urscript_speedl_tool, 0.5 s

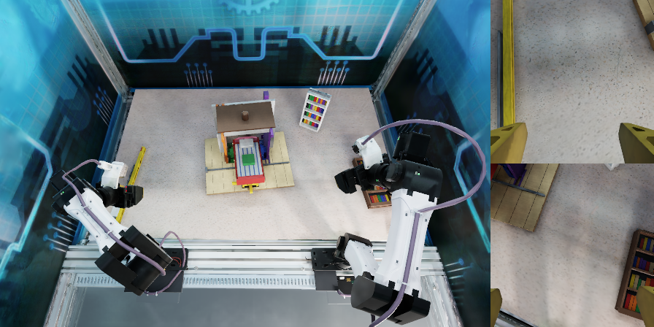R 299 690 350, -24 82 52, 91 0 42, 92. L -387 792 343, 24 80 55, 97 -15 -20, 64. Camera 942, -2 88 48, 100 2 0

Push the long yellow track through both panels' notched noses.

speedl(in_tool([0.000, 0.000, 0.000, 0.00, 0.00, 0.00]), a=5) # right
rq_move(0) # right
speedl(in_tool([-0.186, -0.156, 0.041, 0.31, 0.07, -0.06]), a=5) # left
rq_move(77) # left
